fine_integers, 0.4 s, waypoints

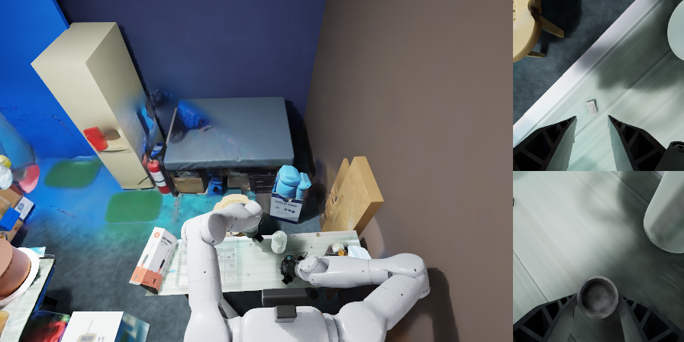R 306 -67 42, 33 39 -86, 76 -65 0, 30. L 447 84 58, 0 -1 -100, -70 -72 1, 25. Camera -84 77 1257, 63 -2 -78, -4 -100 0
30649,-6688,4216,-25730,-11812,-7014,2986,44690,8408,5838,29015,-11763,40,2512

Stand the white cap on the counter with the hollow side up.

30540,-6359,4346,-25695,-11933,-7006,1502,44840,8454,5713,29112,-11744,-28,2424
